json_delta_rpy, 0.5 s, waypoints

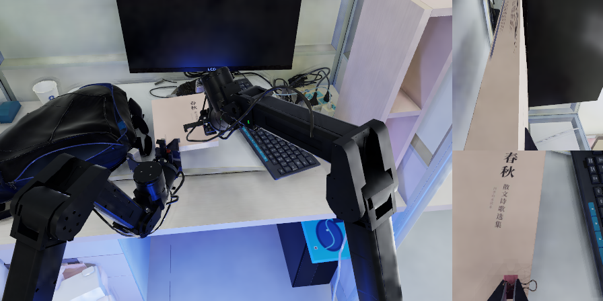R 519 -58 198, 70 17 -70, 24 -97 -1, 9. L 514 42 139, 96 -28 2, -2 1 100, 18. Camera -138 -10 735, 72 -9 -69, -12 -99 0

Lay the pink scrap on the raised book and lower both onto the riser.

{"right": {"position": {"x": 39.2, "y": 28.9, "z": -16.7}, "rotation": {"roll": -0.2, "pitch": 0.5, "yaw": 3.2}, "grip": 0.00}, "left": {"position": {"x": 0.1, "y": 0.1, "z": -0.2}, "rotation": {"roll": -0.1, "pitch": 0.0, "yaw": 0.1}, "grip": 0.00}}
